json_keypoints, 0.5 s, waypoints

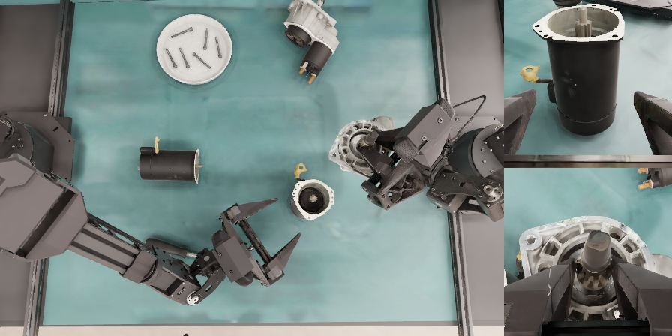R -2 -188 187, 52 52 -67, 72 -69 2, 24. L -120 -59 84, 57 -81 -14, -82 -57 -2, 70. Camera -164 13 799, 19 -2 -98, 1 -100 2
{"right": {"points": [-64.6, -250.8, 267.6, -17.9, -172.7, 186.4, 13.7, -203.1, 187.2]}, "left": {"points": [-188.6, 38.7, 101.0, -157.3, -84.3, 83.3, -83.6, -33.0, 85.2]}}

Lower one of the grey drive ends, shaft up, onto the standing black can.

{"right": {"points": [-63.2, -262.9, 279.9, -17.0, -179.7, 206.3, -0.4, -190.9, 206.7]}, "left": {"points": [-174.8, -3.1, 97.4, -130.9, -122.3, 80.6, -63.0, -63.5, 80.9]}}
